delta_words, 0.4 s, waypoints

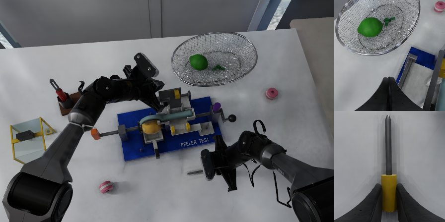R 144 880 194, -34 94 -6, -20 -1 98, 15. L -21 721 403, 61 64 46, 60 0 -80, 0. Camera 893, 0 91 41, 100 0 0

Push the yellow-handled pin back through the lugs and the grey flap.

R up 25 away 5 tipaway 0 close 15 L up 5 near 20 tipaway 0
